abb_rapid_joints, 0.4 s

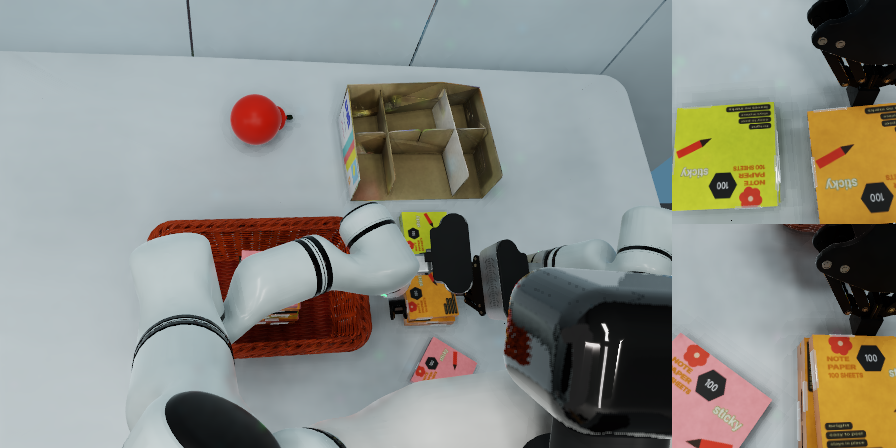R joints 35 81 -160 -91 48 33 -25, 264 -153 36, 16 31 -94, 99 -1 16, 0. L joints -47 -121 137 70 140 58 -154, 263 -54 32, 9 -32 -94, -99 2 -10, 0. Camera 3 205 928, 39 -17 -91, -9 -98 15
T_ROB_R: MoveAbsJ [34.9,81.2,-160.1,-91.4,47.9,32.5,-25.1], vmax, fine, tool0;
T_ROB_R: g_MoveTo 0.0;
T_ROB_L: MoveAbsJ [-46.7,-120.8,136.7,70.2,140.1,58.3,-153.7], vmax, fine, tool0;
T_ROB_L: g_MoveTo 0.0;

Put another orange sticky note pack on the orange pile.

T_ROB_R: MoveAbsJ [33.8,81.2,-160.1,-90.8,48.1,32.0,-25.3], vmax, fine, tool0;
T_ROB_L: MoveAbsJ [-47.3,-119.5,138.5,70.9,139.2,57.9,-154.7], vmax, fine, tool0;
